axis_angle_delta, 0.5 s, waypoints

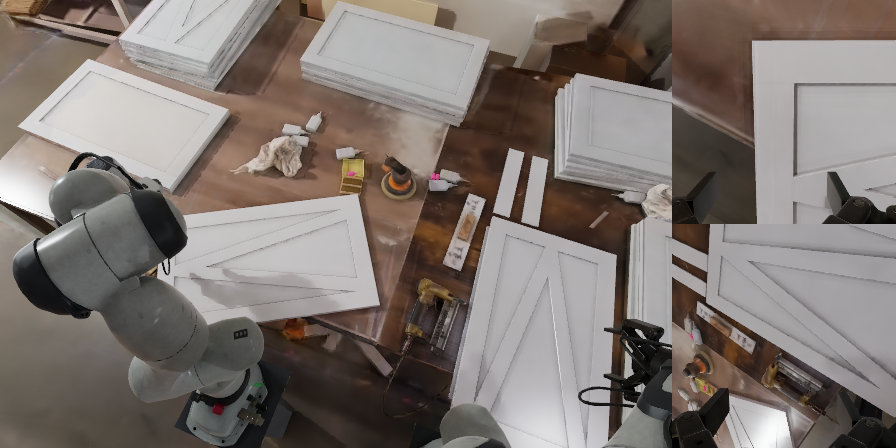R 307 -471 341, 31 39 -87, -85 -30 -44, 88. L 267 667 111, -1 -1 -100, 50 -87 1, 88. Camera -43 -15 1203, 44 17 -88, 36 -93 0

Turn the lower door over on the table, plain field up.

right position: 0.5 -0.8 0.5; rotation: 0.43 0.90 -0.12 2.9
left position: -0.2 0.5 -0.1; rotation: 0.71 -0.41 -0.57 1.0
